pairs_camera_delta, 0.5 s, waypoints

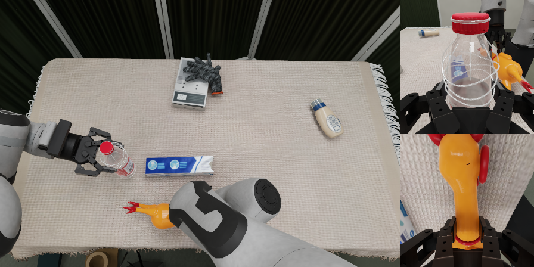R -7 238 748, -42 36 83, 7 93 -37, 30. L -246 71 723, 92 27 28, -15 91 -39, 62. Camera 844, 1 -37 -93

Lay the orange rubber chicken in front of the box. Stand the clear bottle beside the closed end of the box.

R: position x=+4 y=+4 z=-3 rotation rx=+0.0 ry=+0.3 rz=+0.0 grip=-30 | L: position x=+3 y=-3 z=-6 rotation rx=+0.9 ry=+1.1 rz=-0.4 grip=-40
